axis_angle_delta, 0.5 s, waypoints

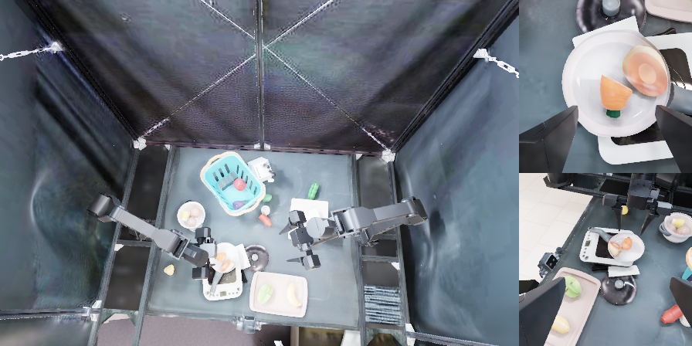R -93 -120 305, -22 75 -62, 96 28 0, 86. L -99 154 95, 1 -49 -87, -100 -3 0, 64. Camera -270 -59 1351, 38 3 -92, 3 -100 -2

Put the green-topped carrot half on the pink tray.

right position: 0.0 0.0 0.0; rotation: 0.14 -0.65 0.74 0.1
left position: 0.0 -0.9 -1.6; rotation: -0.63 0.77 -0.12 0.4; gripper: 4.6
